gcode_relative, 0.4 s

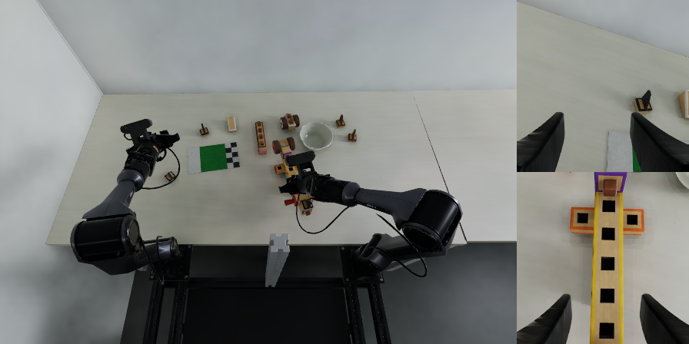R 247 -109 111, 50 14 -85, 27 -96 1, 51. L 361 359 201, 81 13 -58, 26 -95 15, 51. Camera -170 16 934, 48 1 -88, 2 -100 0

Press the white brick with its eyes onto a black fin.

T1 G91 G1 X0.0 Y0.0 Z0.0 A0.0 B0.0 C0.0 S51.5
T2 G91 G1 X-50.7 Y39.3 Z-54.6 A-17.3 B14.3 C21.6 S50.3
